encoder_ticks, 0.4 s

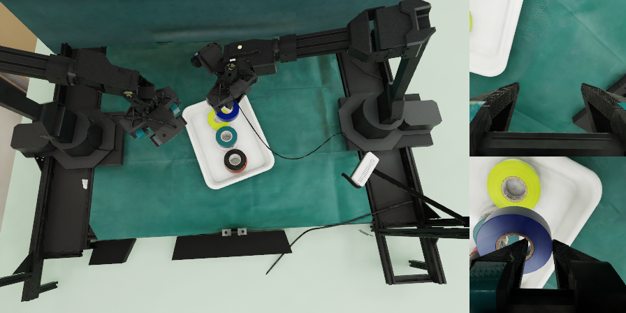R joints -6 21 -4 0 73 45, 50 -21 120, 0 1 -100, 61 -79 -1, 24. L joints -5 -11 31 0 70 48, -19 188 148, 0 1 -100, -62 79 1, 67. Camera -315 -11 807, 28 -1 -96, -6 -100 -1
1975,2292,1997,2052,2876,2565,24,1996,1919,2400,2051,2846,2589,67

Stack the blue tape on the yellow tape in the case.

1962,2366,1933,2052,2862,2552,0,1952,1864,2461,2048,2841,2553,67
